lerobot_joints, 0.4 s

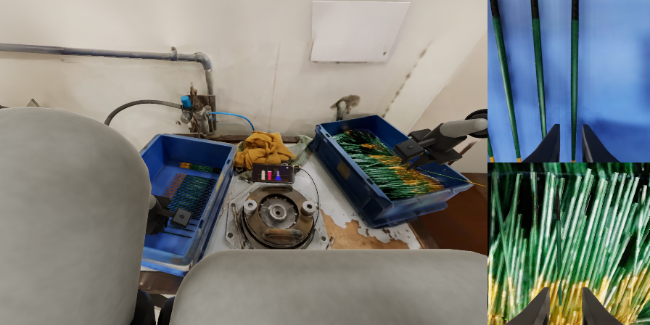R joints -45 96 -49 -107 -5 -14 -59, 430 -419 174, 14 5 -99, 95 26 15, 19. L joints -42 93 -76 -130 -17 18 -47, 303 302 37, 0 -1 -100, -98 21 0, 13. Torso joints 679. Base. Camera 62 61 561, 70 0 -72, 0 -100 0
{"right_j1.pos": -44.6, "right_j2.pos": 95.7, "right_j3.pos": -48.5, "right_j4.pos": -107.0, "right_j5.pos": -5.2, "right_j6.pos": -13.9, "right_j7.pos": -58.9, "right_grip.pos": 21, "left_j1.pos": -42.4, "left_j2.pos": 93.2, "left_j3.pos": -76.0, "left_j4.pos": -129.7, "left_j5.pos": -17.4, "left_j6.pos": 18.3, "left_j7.pos": -46.9, "left_grip.pos": 14, "t1.pos": 679.1, "forward.pos": 0.0, "left.pos": 0.0, "turn_left.pos": 0.0}

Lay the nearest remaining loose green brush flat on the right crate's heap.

{"right_j1.pos": -44.6, "right_j2.pos": 95.7, "right_j3.pos": -48.5, "right_j4.pos": -107.0, "right_j5.pos": -5.2, "right_j6.pos": -13.9, "right_j7.pos": -58.9, "right_grip.pos": 22, "left_j1.pos": -41.2, "left_j2.pos": 91.9, "left_j3.pos": -76.0, "left_j4.pos": -127.8, "left_j5.pos": -18.0, "left_j6.pos": 18.4, "left_j7.pos": -45.6, "left_grip.pos": 16, "t1.pos": 679.1, "forward.pos": 0.0, "left.pos": 0.0, "turn_left.pos": 0.0}
